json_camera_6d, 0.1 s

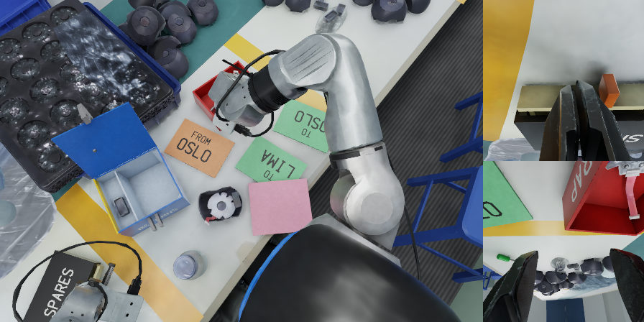R 29 -154 669, 29 -23 93, -81 -58 11, 55. L -296 260 622, -31 21 93, -29 91 -30, 0. Camera 690, 0 -31 -95
{"right": {"position": [0.029, -0.154, 0.669], "rotation": [-0.516, 0.782, 0.349, -0.806, -0.581, 0.109], "gripper": 0.055}, "left": {"position": [-0.296, 0.260, 0.622], "rotation": [0.904, 0.366, 0.220, -0.293, 0.907, -0.304], "gripper": 0.000}}

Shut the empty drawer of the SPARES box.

{"right": {"position": [0.029, -0.154, 0.669], "rotation": [-0.516, 0.782, 0.349, -0.807, -0.581, 0.109], "gripper": 0.056}, "left": {"position": [-0.303, 0.255, 0.616], "rotation": [0.903, 0.353, 0.245, -0.279, 0.915, -0.291], "gripper": 0.000}}
